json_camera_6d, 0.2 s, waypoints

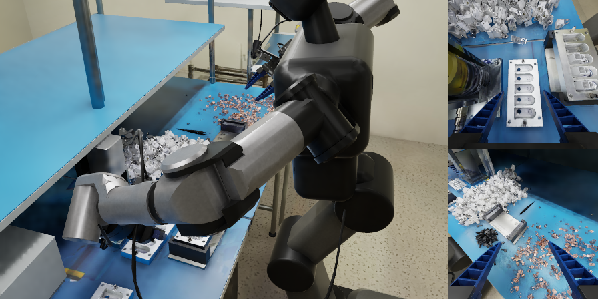R 108 -209 1480, -72 67 15, -30 -51 81, 101. L -195 209 1007, 24 35 91, 93 20 -32, 87. Camera 755, 0 -84 -54
{"right": {"position": [0.108, -0.209, 1.480], "rotation": [-0.619, -0.539, -0.571, -0.304, -0.505, 0.808], "gripper": 0.101}, "left": {"position": [-0.195, 0.209, 1.007], "rotation": [0.297, -0.913, 0.279, 0.926, 0.203, -0.319], "gripper": 0.087}}

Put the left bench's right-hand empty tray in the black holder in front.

{"right": {"position": [0.108, -0.209, 1.480], "rotation": [-0.618, -0.541, -0.571, -0.305, -0.504, 0.808], "gripper": 0.102}, "left": {"position": [-0.194, 0.215, 1.009], "rotation": [0.295, -0.913, 0.281, 0.926, 0.201, -0.320], "gripper": 0.086}}
